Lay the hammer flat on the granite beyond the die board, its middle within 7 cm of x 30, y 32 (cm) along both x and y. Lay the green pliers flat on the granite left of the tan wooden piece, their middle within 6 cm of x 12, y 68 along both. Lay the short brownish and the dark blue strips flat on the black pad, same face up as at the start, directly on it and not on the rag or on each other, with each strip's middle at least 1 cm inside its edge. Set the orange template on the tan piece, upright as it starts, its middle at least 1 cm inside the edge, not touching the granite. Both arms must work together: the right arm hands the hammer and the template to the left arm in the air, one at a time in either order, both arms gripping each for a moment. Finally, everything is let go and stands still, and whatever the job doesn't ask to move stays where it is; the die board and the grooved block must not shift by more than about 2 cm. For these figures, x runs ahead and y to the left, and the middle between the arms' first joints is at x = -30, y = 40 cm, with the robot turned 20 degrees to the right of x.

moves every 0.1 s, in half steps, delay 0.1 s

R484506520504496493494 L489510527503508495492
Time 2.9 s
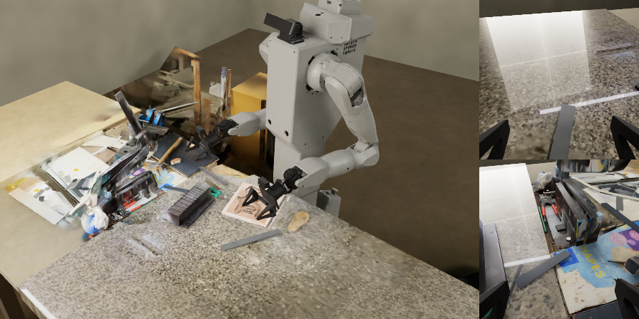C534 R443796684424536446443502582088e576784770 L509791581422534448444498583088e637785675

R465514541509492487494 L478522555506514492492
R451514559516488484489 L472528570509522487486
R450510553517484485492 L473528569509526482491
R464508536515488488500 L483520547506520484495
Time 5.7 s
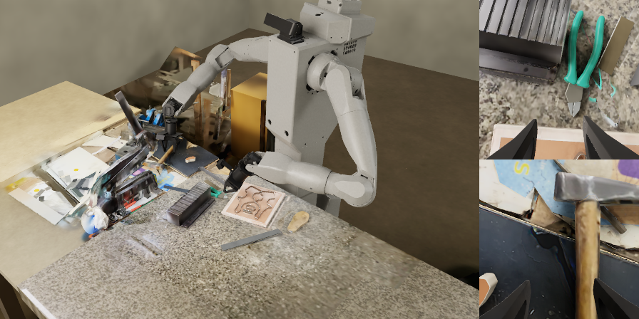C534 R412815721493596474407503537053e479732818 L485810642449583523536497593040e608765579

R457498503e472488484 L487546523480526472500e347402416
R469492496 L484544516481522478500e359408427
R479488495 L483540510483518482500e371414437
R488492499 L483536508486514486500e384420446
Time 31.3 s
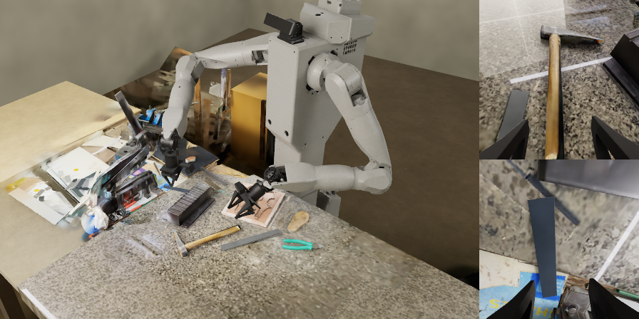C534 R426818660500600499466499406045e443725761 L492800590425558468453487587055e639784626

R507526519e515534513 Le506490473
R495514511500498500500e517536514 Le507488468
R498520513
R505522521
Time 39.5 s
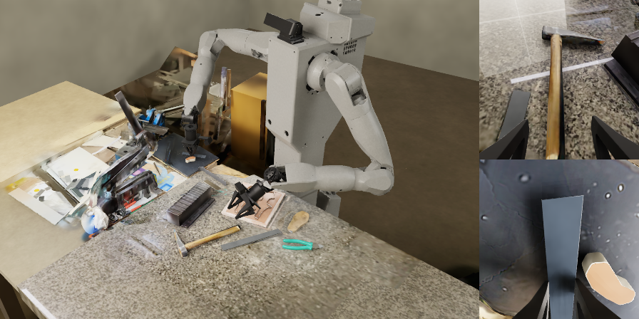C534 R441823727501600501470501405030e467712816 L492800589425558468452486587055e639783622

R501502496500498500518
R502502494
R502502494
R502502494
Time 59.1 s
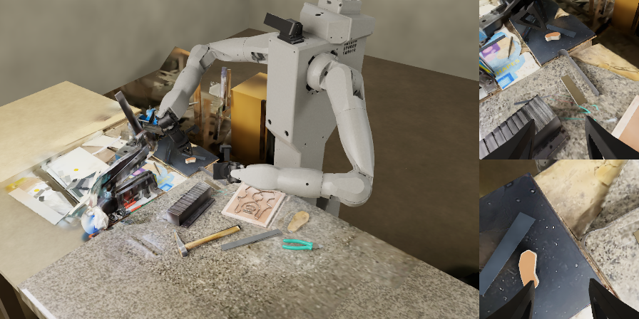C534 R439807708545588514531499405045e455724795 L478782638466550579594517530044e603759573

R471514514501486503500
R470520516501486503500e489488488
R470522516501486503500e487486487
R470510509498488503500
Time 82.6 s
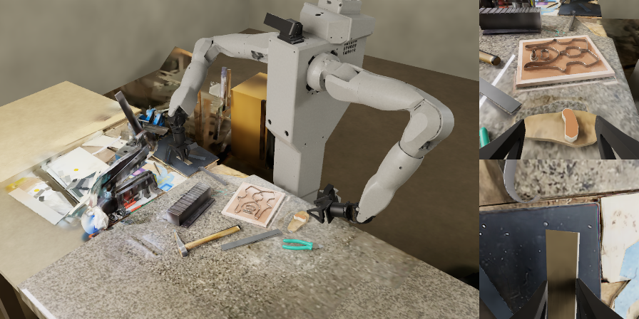C534 R430817709512598488427501431023e461718806 L571799598422532554557500582062e655681561

R483530518
R493532507
R499532502
R506524494
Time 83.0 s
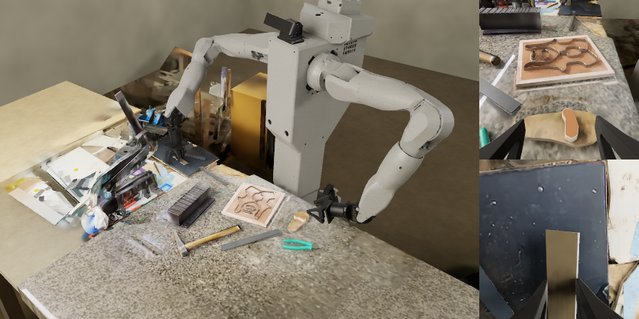C534 R428822711513598488427501432023e461719806 L571799598422532554557500582062e655681561

R506518492
R503512495499500502518
R501506496499500502518
R502502497500498500516
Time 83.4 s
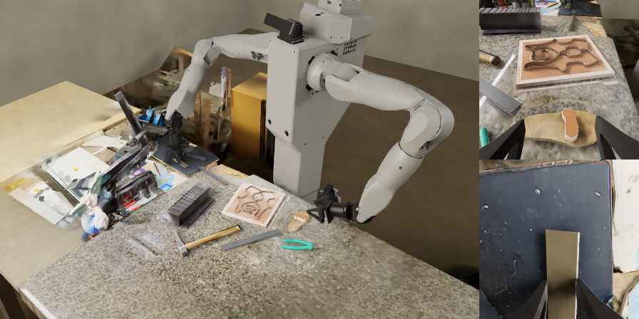C534 R428823711512598487427500432038e461720806 L571799598422532554557500582062e655681561

R502502497
R502502497
R502500497
R502500497
R502478497
R502454497497500498500
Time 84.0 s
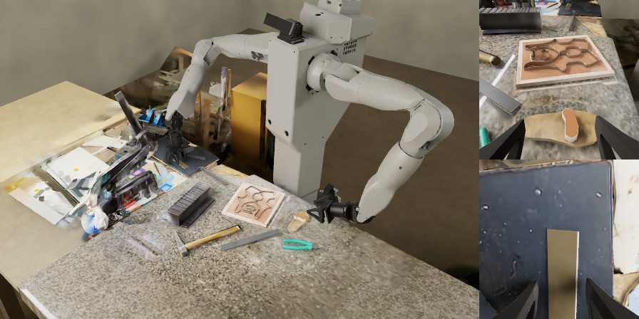C534 R430822710514598488428501431040e462718807 L571799598422532554557500582062e655681561

R502438508488500489505
R490428525480502484500
R488438540477502480510
R493446543478502478508
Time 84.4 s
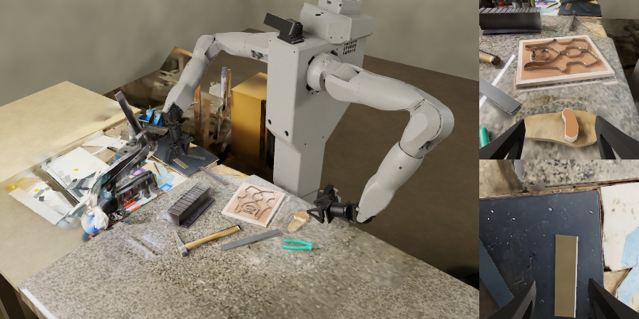C534 R431810713526593474428501431049e464713812 L571799598422532554557500582062e655681561

R494448542480502479515
R497442541481502482511
R493462529488502492506
R492486519
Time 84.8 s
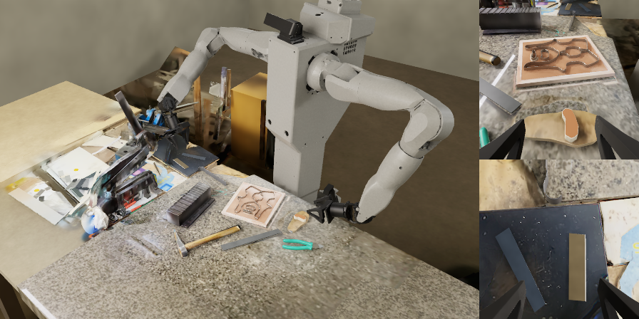C534 R430801719535587464427500431061e468708817 L571799598422532554557500582062e655681561

R495498504
hold
hold
hold
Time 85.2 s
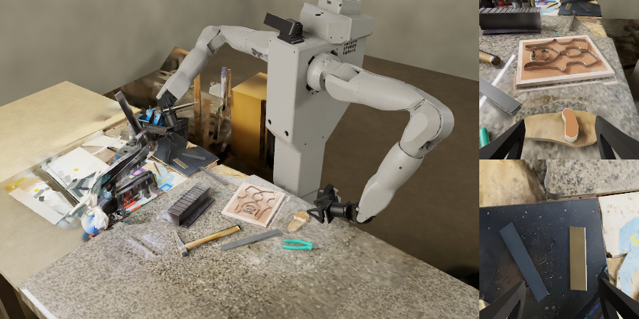C534 R430801719534587464427500432061e468707818 L571799598422532554557500582062e655681561

hold
hold
hold
hold
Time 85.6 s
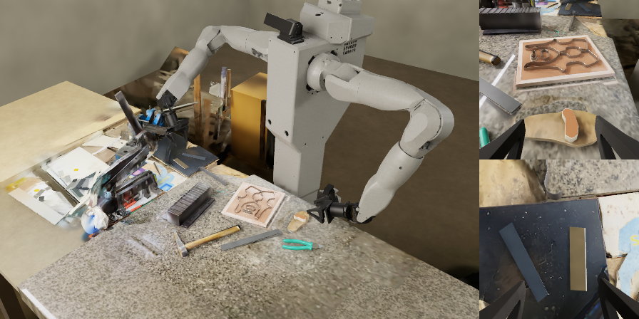C534 R430801719534587464427500432061e468707818 L571799598422532554557500582062e655681561

hold
hold
hold
hold
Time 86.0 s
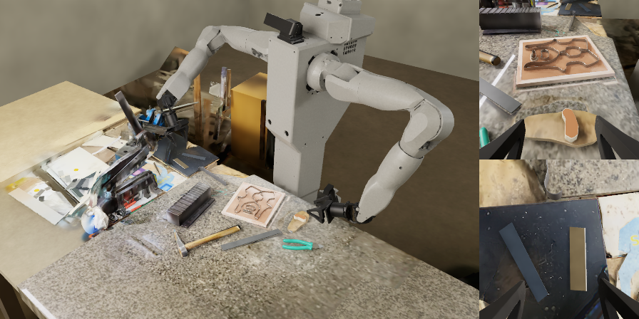C534 R430801719534587464427500432061e468707818 L571799598422532554557500582062e655681561

hold
hold
hold
hold
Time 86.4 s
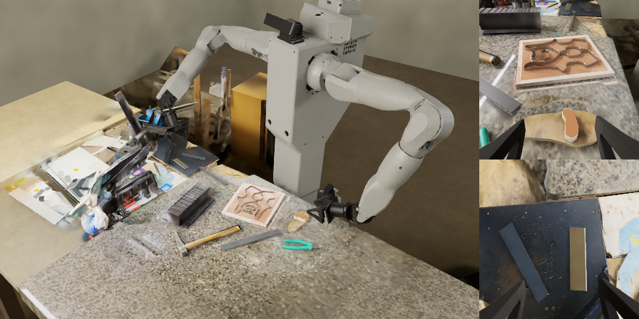C534 R430801719534587464427500432061e468707818 L571799598422532554557500582062e655681561

done
